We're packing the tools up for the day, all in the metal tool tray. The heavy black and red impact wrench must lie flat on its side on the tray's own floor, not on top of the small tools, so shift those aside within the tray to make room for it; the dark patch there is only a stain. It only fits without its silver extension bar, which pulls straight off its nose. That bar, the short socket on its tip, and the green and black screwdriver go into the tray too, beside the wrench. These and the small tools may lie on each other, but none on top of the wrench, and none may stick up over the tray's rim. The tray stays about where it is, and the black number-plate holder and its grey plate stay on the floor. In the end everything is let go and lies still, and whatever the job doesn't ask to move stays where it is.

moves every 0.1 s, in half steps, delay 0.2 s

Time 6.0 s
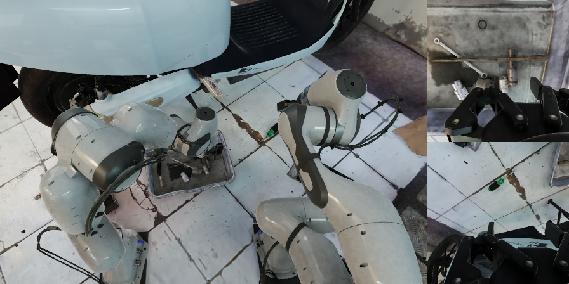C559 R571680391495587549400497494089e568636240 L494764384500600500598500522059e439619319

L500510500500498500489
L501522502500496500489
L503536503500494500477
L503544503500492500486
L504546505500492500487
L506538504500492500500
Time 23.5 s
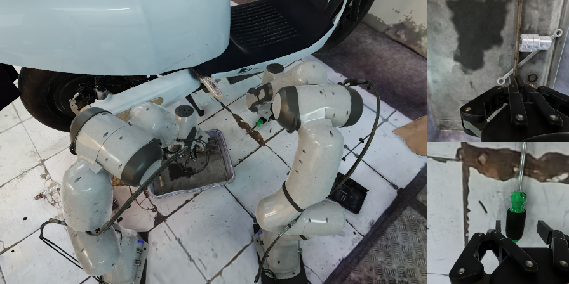C559 R567770447505600505430500571066e567630354 L477775396501600501478500598008e447625323

R497520503 L494496502
R497518503 L494496500
R499516503 L496498499
R499516503 L496498499
R499514503
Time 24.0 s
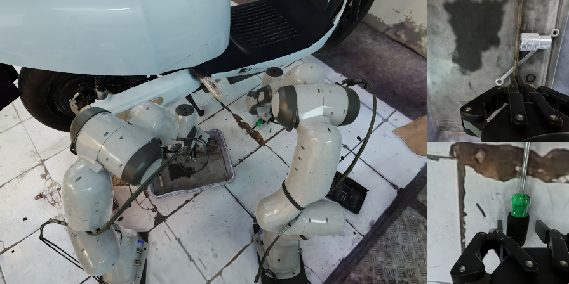C559 R567774447504600505430500571062e568633357 L476775396500600500480500598008e447625324

R499514503
R499514503
R499510503
R499506503
hold
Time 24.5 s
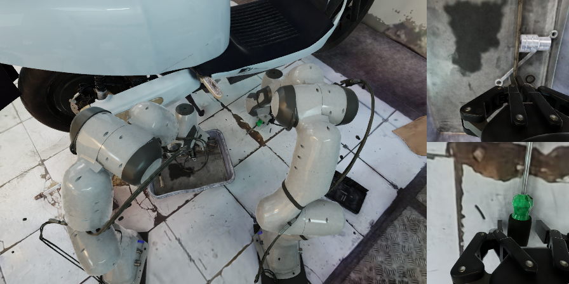C559 R568777448504600505430500572062e568634358 L475775397500600499480500598008e447625324

hold
hold
hold
hold
hold
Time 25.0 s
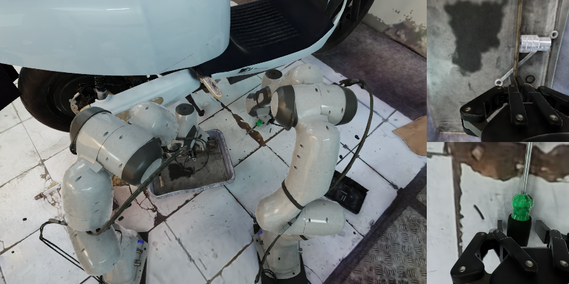C559 R567777448505600505430500571062e567634359 L475775397500600500479500598008e447625324

hold
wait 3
R499500498500500500460 L501498497500500500514
R499500498500500500460 L501498497500500500510
R499500498500500500460 L501498497500500500510
R497502497500500500460 L499500498
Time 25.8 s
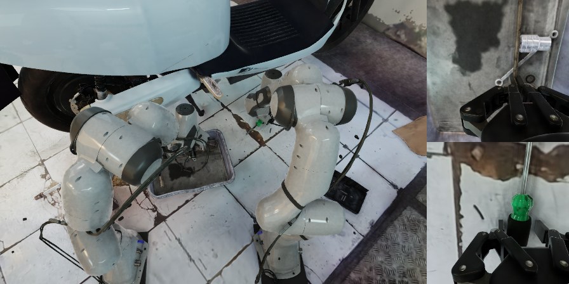C559 R568777448505600505430500571049e567634359 L476775397500600500480500598017e447625324

R497504497500500500460
R496506495498500501463
R496506495498500501463
R496506495498500501463
R496506495
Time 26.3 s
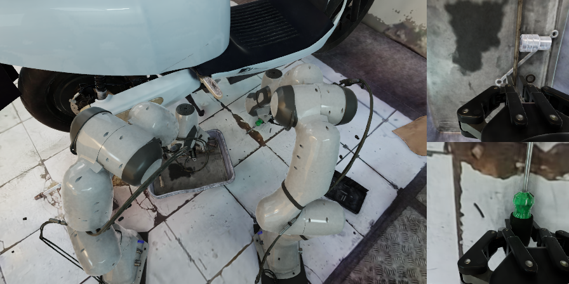C559 R568777448505600505430500571037e567634358 L476775396500600500480500598017e446624323

R496506495
R496506495
R497506497
R501488485498492501490 L499478498
R506470475498484501490 L501456496
R511438452498468501490 L501414491
R518406430496454501490 L504380486
R518392416496450501490 L492374475501496497500
R515386408498448501490 L478380465501492496500
R510400418498458501490 L474412462499490496500
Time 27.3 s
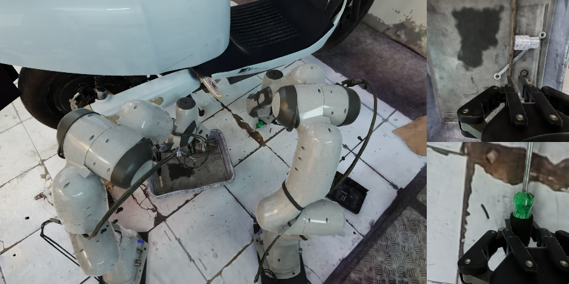C559 R568774444504600504421501561037e568631355 L475764397498600500480500598017e441620319

R499420416498460501490 L457438454499486496512
R490434417498462501490 L443458450499484498512
R487444420499462503490 L436468448499482498510
R488446422501462502490 L429474446499480498512
R489446425501462502490 L425474448499478498511
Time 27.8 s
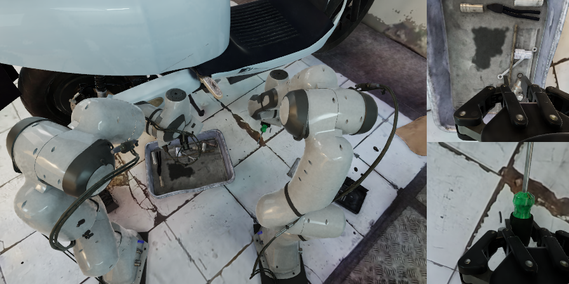C559 R567764431503600502408502538037e569622343 L468750392497600500472499596029e424613310

R492444427503464501490 L420474447499478498508
R498448444503472501490 L441478459501482496500
R496448444504472501490 L441478459501482496510
R495448442504468501490 L439480458501480496510
R491450437503466501490 L427480455501478497509
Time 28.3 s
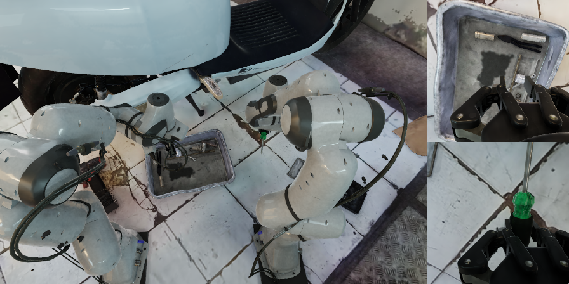C559 R562761419502600500401502517037e566616333 L452747384496600499459500591042e408611302

R498452450504472501490 L445482464501482497500
R495452449504472501490 L445480462501480496508
R490452446504468501490 L440480461501478497508
R484452440503464501490 L431480460501474497506
R476450436503462501490 L424482458503470497508
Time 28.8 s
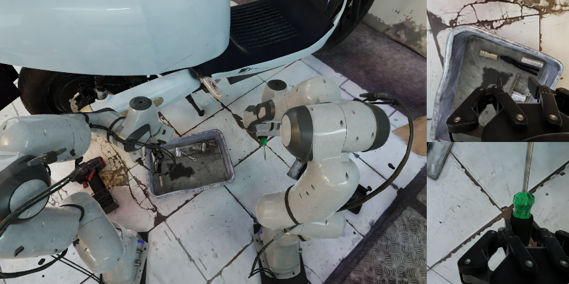C559 R559758409501600500400501499037e564613324 L438745377496600497447500585059e397611292

R472450436502460499490 L422482459503468497508
R470450438504460499490 L427484460503468497506
R465452440504460499490 L426484462504466499505
R461454442504458501490 L424486465504464499505
R463456447504462501490 L432488468502466499505
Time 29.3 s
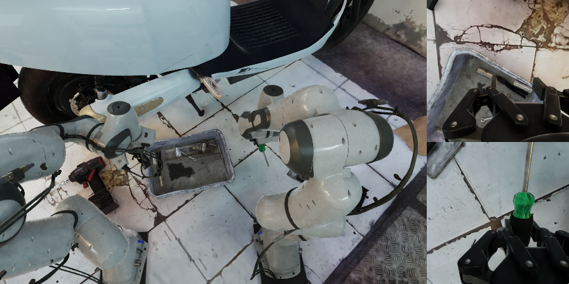C559 R552756399500600499403500476037e561611315 L422744369496600495431501572067e390614279

R459458449504460501490 L430490469502464499506
R455460450504458501490 L426492470502462499506
R457462455504462501490 L431494473502466499505e494524434
R449462456504460501490 L428494474504464499505e499524435
R443464458504458501490 L425494473504460499506
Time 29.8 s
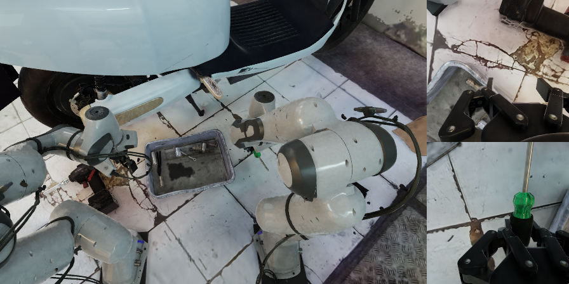C559 R542753390500600498411499454037e559610306 L407743363496600493416500554078e388617267

R450466464504462501490 L435494478503466497500
R441466465504460501490 L438496479503462497500
R435468463504456501490 L438500481501460497500
R443470471505462502490 L451502487502466499500
R437470471505460502490 L454504490502464499505
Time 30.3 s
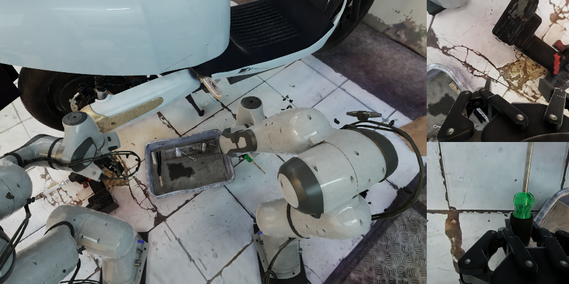C559 R530752383501600498425499434037e558610300 L393743358497600492405500532084e390620259

R435470470505458502490 L458508493500460500505
R445472475503464503490 L465508497500466500500
R438470473503460501490 L466512501500464500500e504490518
R431470473503458501490 L466516505500460500500e503486528
R438470481503464503490 L469516509500466500500
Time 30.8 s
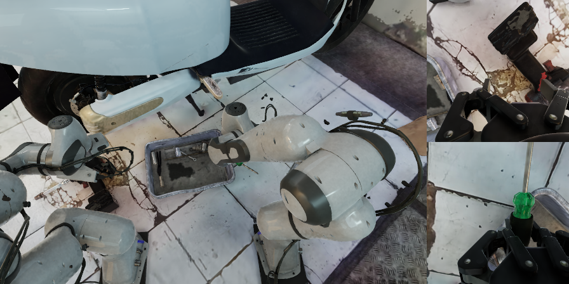C559 R518751376501600498443499418037e558610297 L386744354499600491400500509089e393620256

R428470487505462502490 L467516514500464500500
R421474491507460502490 L462518517501460502500
R427476498505464502490 L464516519503464501500
R420482506507464502490 L464516519503464501500
R413488517509462501490 L464518519502462499500
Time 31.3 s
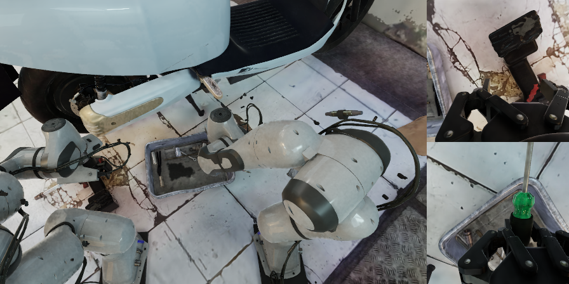C559 R505750370501600500463501407037e556610297 L382747353501599490401500485089e394619258

R415492523511464501490 L467516520502464499500
R407496532513464502490 L467516520501462497500
R403500538514466504490 L469516521501462497500
R399500543516468503490 L467516522501462497500
R396502548516470503490 L471514521502466499500
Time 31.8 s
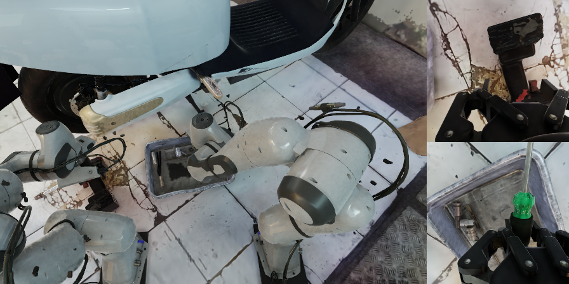C559 R491750371501600507484507401037e553611303 L377749352503599490407499464089e395617263

R396502553516472503490 L473512520502472499500
R395504557516474503490 L476512521502476499500
R418500551512482504490 L480508522504482499500
R416500552512482504490 L484506522504488499500e495492529
R413498553514478504490 L486504522504492499500
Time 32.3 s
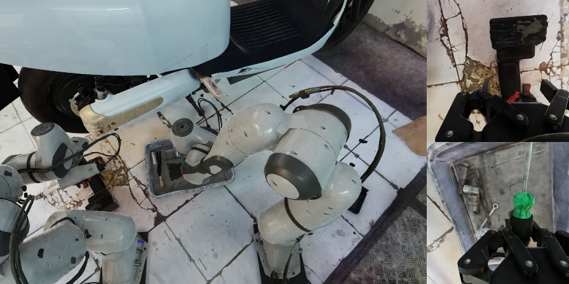C559 R475753376500599516503516401037e548613315 L374751352505599489413499450089e395615267

R401498555518476502490 L491502522504494499500
R418496545514482504490 L491500524
R414498546512484504490 L494500525
R420498551511486502490 L495500521
R423494554511488502490 L496502514
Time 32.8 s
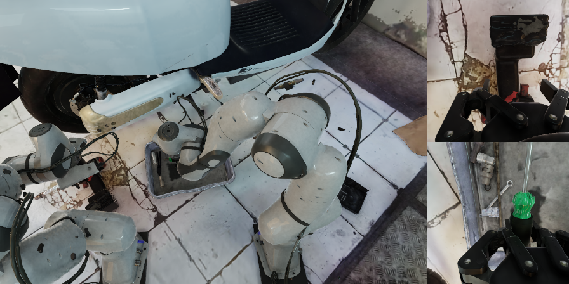C559 R462755380497597522515523404037e543617326 L373752353505599490415499447089e395615268

R429494552509494501490 L498502507
R438492549506498500490
R449490547
R458488544
R466486541
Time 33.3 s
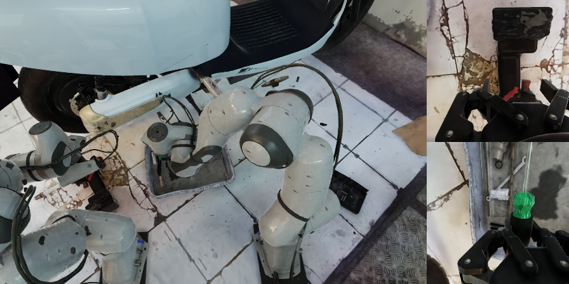C559 R449757385494597525520525405037e537622334 L372752355505599490416499446089e395614271

R473484537
R474482536 Le491506486
R476482536506500498490 Le490506484
R478480535506500498490
R480480534506500498490 L500496500
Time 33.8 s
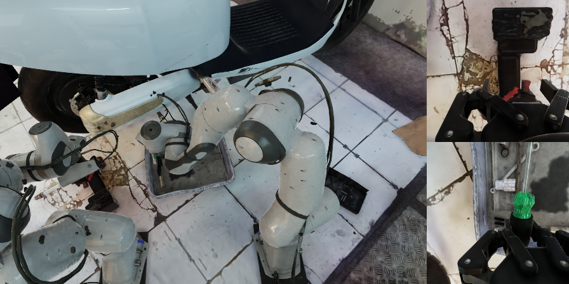C559 R445759387494597524520525405037e535625338 L373752355506599490416500446089e395614271

R486480532506500500490 L498494501
R491478530506500500490 L497496499
R495478529506500500490 L499498496
R496476527506500500490 L501498496
R496476527506500500490 L502500495
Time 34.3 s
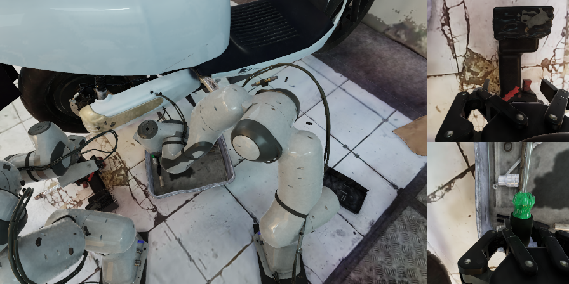C559 R442759388494597524520525405037e533627339 L372752355506599491415501447089e394615270

R496476527506500500490 L502500495
R500478523506500498490 L502502495
R501482515 L501502497
R502488506
R504492501
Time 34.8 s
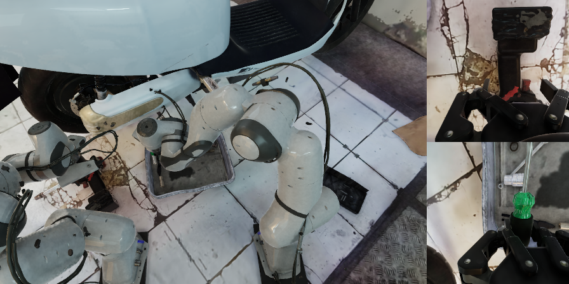C559 R441757391494596526520527406037e533627339 L372752355506599491415500447089e393615270

R506496498
R506496500
R506496500
R506496498
R505498496
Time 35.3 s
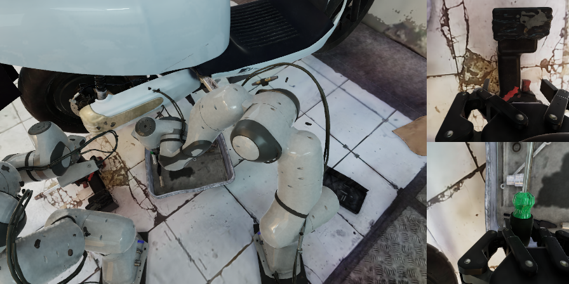C559 R441757392494596527520527406037e533626339 L372752355506599491415500447089e393615270

R505500496
R504502494
R505502496
hold
hold
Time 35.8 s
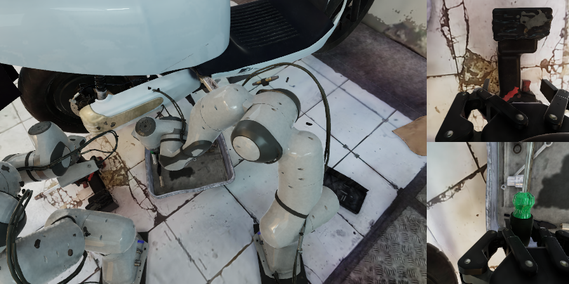C559 R442756391495596527521528406037e533626338 L373752355506599491415500447089e393615270

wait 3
R495514504 L501518497
R492530509 L502538495
R488554515 L504566494
R482578521 L504588492
R475578519 L500580494
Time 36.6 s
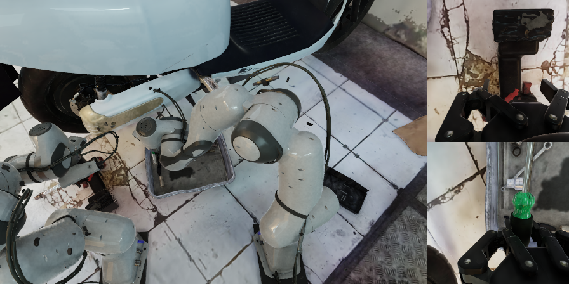C559 R443757392496596527521528406037e533626339 L373754354507599491416501446089e393614272

R470578519 L497584491
R467572520498502505490 L494586494
R466558518499502504490 L489574499
R468548517 L479562501498502507500
R470536512 L468544507499504509500
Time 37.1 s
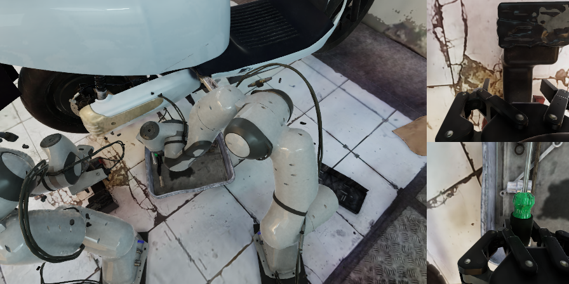C559 R444768394496596527522527406037e530631343 L377769353510599492416504445089e394612291

R474526509499504504490 L464532512499504509500
R475520508499504504490 L461520516499504509500
R477518508 L461514516499504509500
R479518505499502504514 L467508514501504508460
R480520505499502504510 L474506511502504506460
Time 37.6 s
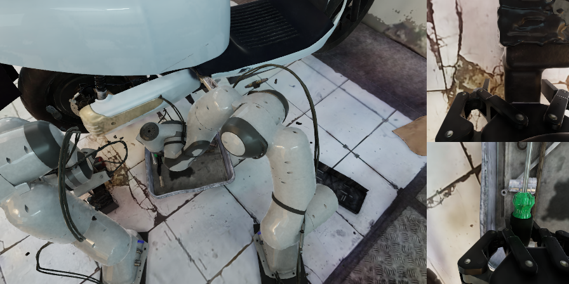C559 R442770395496596527522527406037e528634345 L376775354509599490416502445089e401612309

R482518504499502504510 L480504509502504506460
R486516503 L484502508502502506460
R492510503 L483500506503502503460
R496506501 L488500508503502503460
L488500508503502503460
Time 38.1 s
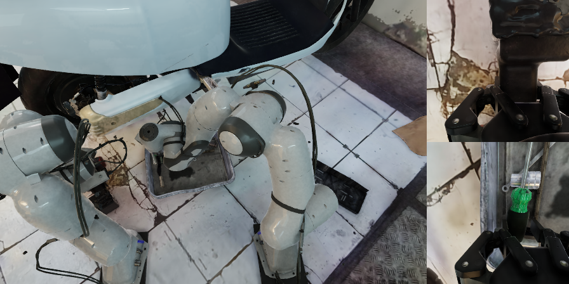C559 R440772396494596527520527406047e527636347 L374775354507599490416500446057e405613313

R502496499 L488500508503502503460
R504496499 L488500508
R504496499 L488500508
R504496499 L488500508
R504496499 L488500508
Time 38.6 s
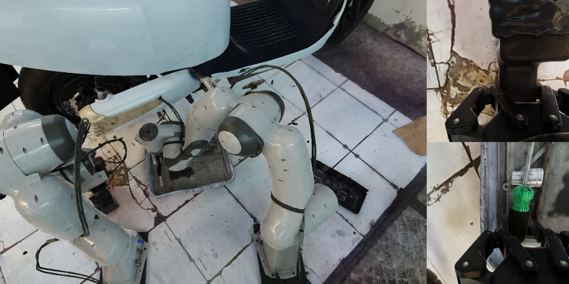C559 R439773396494596527520527406047e526636347 L374775354507599490416501446057e405613313

R506482494 L488494508
R507468489 L488490508
R509440482 L488482508501504504490
R511414471 L491472511503502503490
R517416469 L497470516506498500490
R536408458496498493500 L504454524509498495490
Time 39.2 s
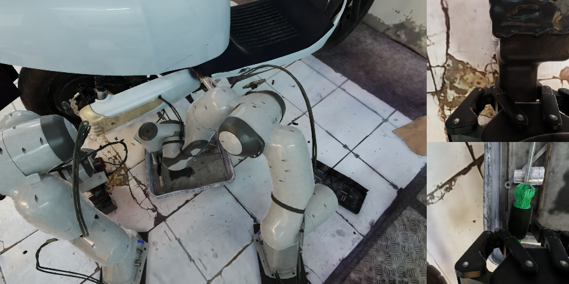C559 R438768396492596527519528406047e528634345 L372775352503599487414496450057e403613311

R551408453490496491500 L507440527512498492490
R571410442483494489500 L515418531512502492490
R585412435477492489500 L523400536514504491490
R580430443482492489500 L533398541514506493490
R569450455486494490500 L534404543515506495490
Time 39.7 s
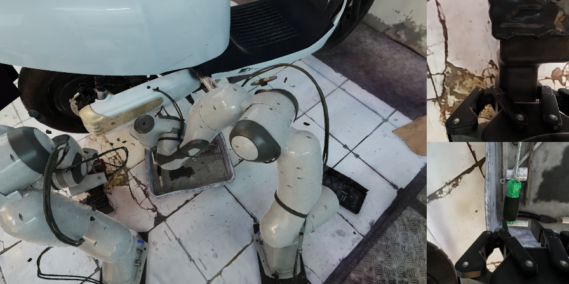C559 R440754390493597523520524405047e533626339 L373771351502599484412495453057e397612301

R500500500500500500500 L500500500500500500490
R500500500500500500500 L500500500500500500490
R494508502 L496500501
R497506499 L494496508
L494492515
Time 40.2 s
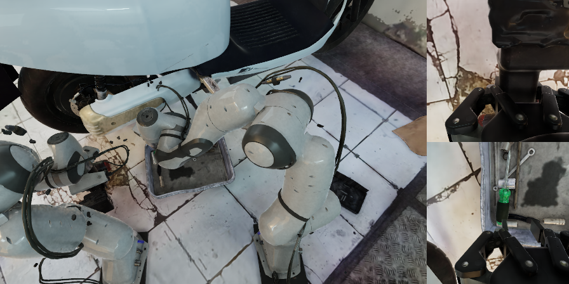C559 R445748387495598519521520404047e539621333 L377768350505599484411497455057e393612292

L493488517
L494488519
L494488519
L493494522506500500490
L489498525506500500490
L489508529508500499490
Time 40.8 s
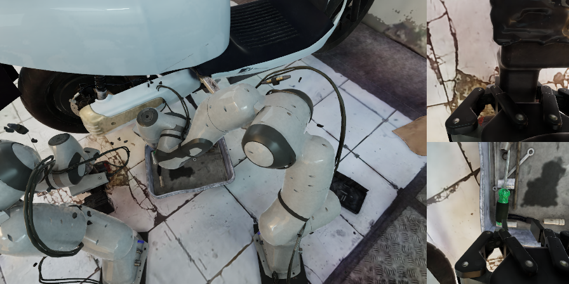C559 R445748387495598519521520404047e539621333 L377769349505598483411497455057e394612293

L487516530506500500490
L485516524
L481520519501502504490
L479520518
L478518516502502506490
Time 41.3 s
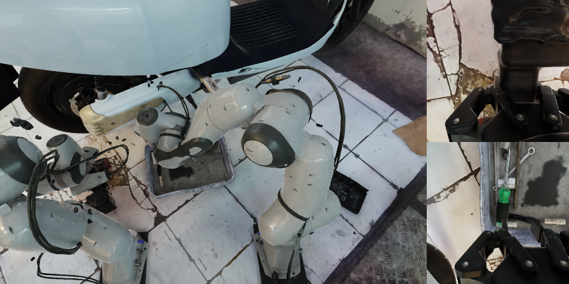C559 R445748387494598518521519404047e538621334 L377771352508599488411501454057e394612297

L475516515502502506490
L475516515502502506490
L475512513502502506490
L472512512501502508490
L472512512501502508490
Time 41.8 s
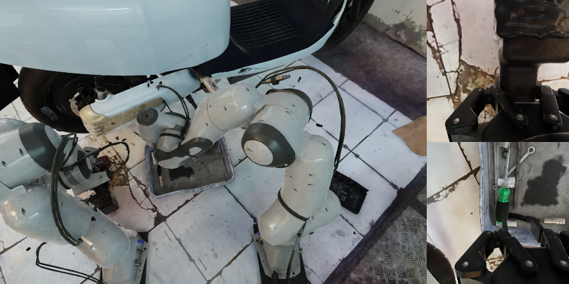C559 R444748387494598518521519404047e539621334 L377774354509599489412503453057e400612308

L472510510501504508490
L472508503501504508490
L473506501501504508520
L472504499501504508520
L472504499501504508520
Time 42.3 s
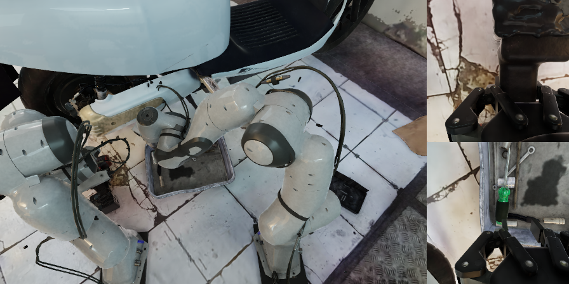C559 R444748387494598518521519404047e539621334 L377775356509599489412503453057e405613313

L478506491499502504513
L487510479
L491510480
L497508484
L500506487
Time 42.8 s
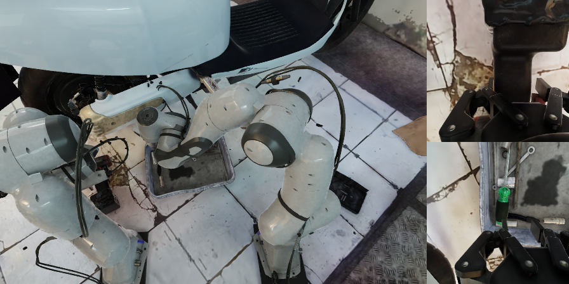C559 R444748387494598518521519404047e539621334 L374775358507599491411502455076e406613314

L501504489
L499502490
L499502492
L499502492
L499502492
L499502492
L499502492
L499502492
L499502492
L499502492
L499502492
L499502492
L499502492
L499502492
L499502492
L499502492
L499502492
L504502492498500501500
L509502495
L514502497499500503494
L518502498497502503494
L516502499497502503495
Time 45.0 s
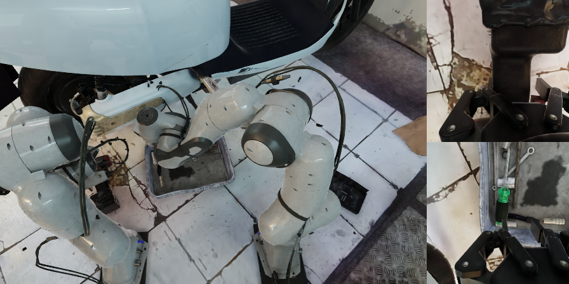C559 R445748387494598518521519404047e539621334 L374775357506599490411501455075e407613315

L500500500500500500500
hold
hold
hold
hold
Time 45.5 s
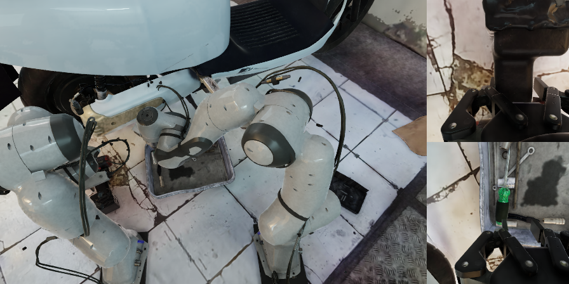C559 R445748387494598518521519404047e539621334 L375776357506599490411501455070e407613315

L502498506
L504498507
L508498510
L511496513
L511496513
L511496513
L511496513
L511496513
L511496513500500500460
L511496513500500500460
L508496512500500500460
L502498506500500500460
L501498504502500499460
L499498504502500499460
